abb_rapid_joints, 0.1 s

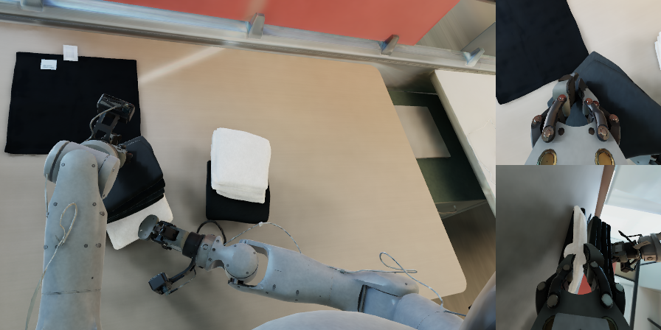R joints -56 -69 12 -78 -155 4 5, 376 122 47, 50 81 -31, 5 33 94, 11. L joints 63 -88 -85 -80 82 -20 -58, 561 173 94, 59 -26 -77, -40 -92 0, 0. Camera 145 205 870, 39 -38 -84, -18 -92 34
T_ROB_R: MoveAbsJ [-56.1,-68.6,12.4,-77.6,-154.6,4.3,5.5], vmax, fine, tool0;
T_ROB_R: g_MoveTo 10.6;
T_ROB_L: MoveAbsJ [62.5,-87.8,-85.3,-80.1,82.2,-19.7,-58.4], vmax, fine, tool0;
T_ROB_L: g_MoveTo 0.0;

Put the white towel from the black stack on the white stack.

T_ROB_R: MoveAbsJ [-56.1,-68.6,12.5,-77.6,-154.6,4.3,5.5], vmax, fine, tool0;
T_ROB_R: g_MoveTo 0.0;
T_ROB_L: MoveAbsJ [62.6,-87.8,-85.3,-79.9,82.2,-19.7,-58.9], vmax, fine, tool0;
